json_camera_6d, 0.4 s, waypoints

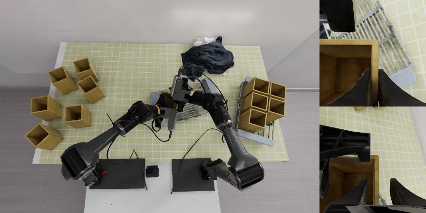R 51 -63 781, -61 -19 77, 16 -98 -11, 30. L 37 18 802, 45 -1 89, -16 98 9, 6. Camera 982, 4 -35 -94
{"right": {"position": [0.051, -0.063, 0.781], "rotation": [-0.775, -0.055, -0.629, 0.159, -0.981, -0.110], "gripper": 0.030}, "left": {"position": [0.037, 0.018, 0.802], "rotation": [0.877, 0.187, -0.442, -0.163, 0.982, 0.093], "gripper": 0.006}}

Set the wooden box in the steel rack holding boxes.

{"right": {"position": [0.041, -0.063, 0.794], "rotation": [-0.779, -0.066, -0.623, 0.162, -0.982, -0.098], "gripper": 0.030}, "left": {"position": [0.037, 0.018, 0.802], "rotation": [0.878, 0.189, -0.441, -0.164, 0.982, 0.094], "gripper": 0.000}}
